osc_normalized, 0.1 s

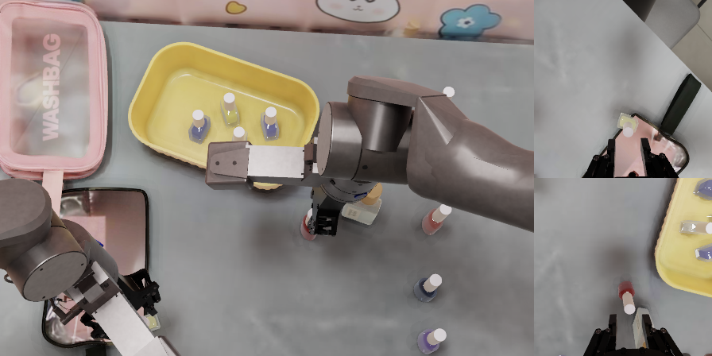R 377 -8 116, 0 11 -99, 100 0 0, 30. L 224 193 112, -15 -17 -97, -73 69 -1, 29. Camera 147 30 966, 30 3 -95, 10 -99 0

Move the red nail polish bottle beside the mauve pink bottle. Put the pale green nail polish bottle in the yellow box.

[0.004, 0.001, -0.066, 0.000, 0.000, 0.000, 0.13, -0.008, -0.001, -0.032, 0.001, 0.003, -0.071, 0.14]
